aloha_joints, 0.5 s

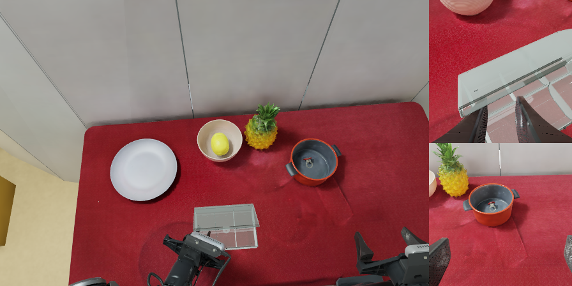R joints 5 -1 -26 -5 58 3, 122 -316 266, 89 0 -46, 0 -100 0, 100. L joints -75 91 -13 -62 -47 20, 195 90 106, 74 -35 -57, -46 -89 -4, 23. Camera 7 54 1024, 45 -2 -89, -9 -100 -2
[-1.312, 1.589, -0.223, -1.078, -0.824, 0.342, 0.23, 0.092, -0.011, -0.460, -0.092, 1.011, 0.049, 1.00]

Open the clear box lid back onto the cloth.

[-0.981, 1.459, -0.121, -0.611, -0.711, 0.282, 0.54, 0.092, -0.011, -0.460, -0.092, 1.011, 0.049, 1.00]
